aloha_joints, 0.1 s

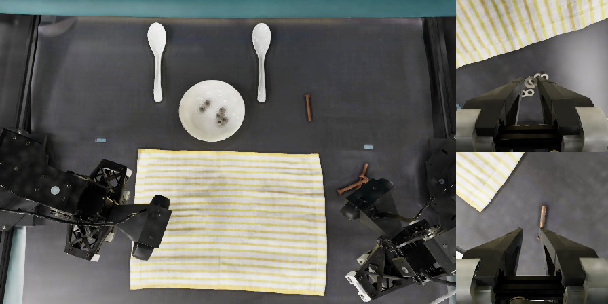R joints 32 -10 44 0 48 87, -152 -237 78, -7 11 -99, 58 -80 -13, 17. L joints -17 -8 40 -1 59 0, -79 217 77, -1 1 -100, -96 28 1, 14. Camera -162 6 797, 27 1 -96, 2 -100 -1
[-0.290, -0.144, 0.698, -0.009, 1.028, 0.002, 0.23, 0.563, -0.173, 0.770, -0.002, 0.842, 1.511, 0.29]

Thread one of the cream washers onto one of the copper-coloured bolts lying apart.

[-0.290, -0.144, 0.698, -0.009, 1.028, 0.002, 0.00, 0.617, -0.119, 0.761, -0.002, 0.854, 1.602, 0.29]
